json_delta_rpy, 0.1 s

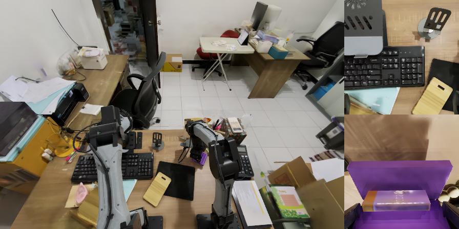R 320 -144 60, -17 -28 -95, 87 -49 -1, 76. L 270 228 310, 45 1 -89, 2 -100 0, 98. Camera -63 52 849, 68 -3 -74, -3 -100 1

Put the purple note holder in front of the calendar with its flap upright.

{"right": {"position": {"x": 4.3, "y": 0.2, "z": -0.6}, "rotation": {"roll": -0.1, "pitch": 0.3, "yaw": 3.1}, "grip": 0.35}}
